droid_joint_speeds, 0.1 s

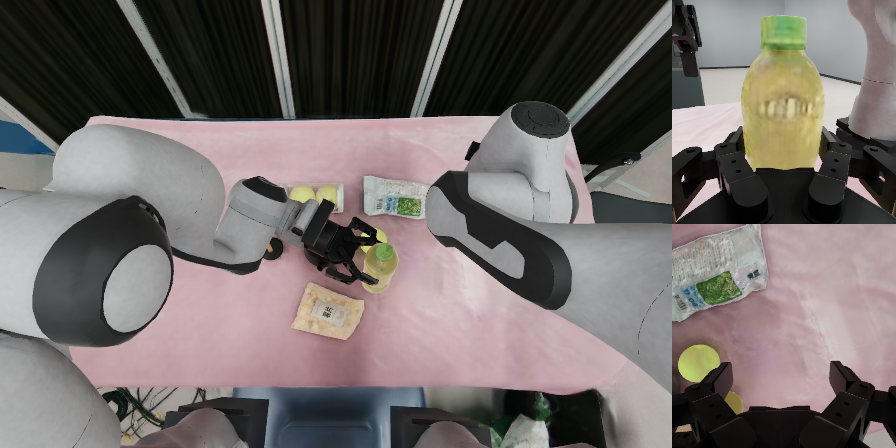R joints 24 -7 -24 -145 -4 138 -20, 450 -248 182, -1 0 -100, -37 -93 0, 85. L joints 2 30 -16 -130 -74 99 112, 361 -91 149, -39 -91 -11, -92 39 1, 60. Camera 152 -12 873, 38 2 -93, 5 -100 0

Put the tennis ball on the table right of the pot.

[0.00, 0.00, 0.00, 0.00, 0.00, 0.00, 0.00, 0.00, 0.00, 0.03, 0.00, 0.02, 0.02, 0.02, 0.00, 0.76]
